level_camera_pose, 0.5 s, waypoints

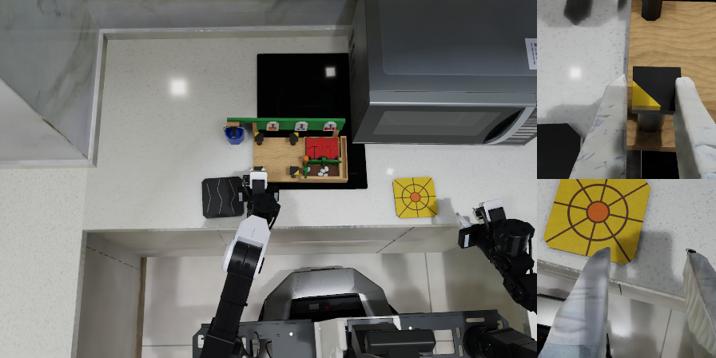R 479 1171 257, -18 63 76, 97 0 23, 40. L -30 1280 396, -1 38 93, 100 2 0, 24. Camera 1336, 0 96 28, 100 0 0
R620793314482563576597500523040 L493820349499538593600502500024

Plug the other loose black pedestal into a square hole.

R620793314482563576597500523041 L493823348499541591600504499039
